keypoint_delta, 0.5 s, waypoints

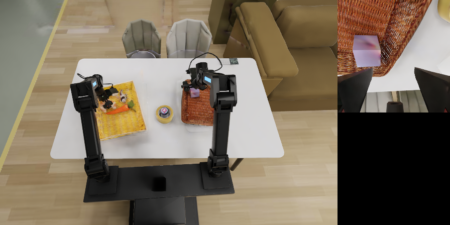R 136 909 655, -27 90 36, -94 -17 -28, 69. L -412 1023 603, 0 100 -1, -60 0 80, 63. Camera 1052, 0 88 47, 100 0 0

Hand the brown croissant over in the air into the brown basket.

R484490491453501493472480480 L537450492538497487486500551
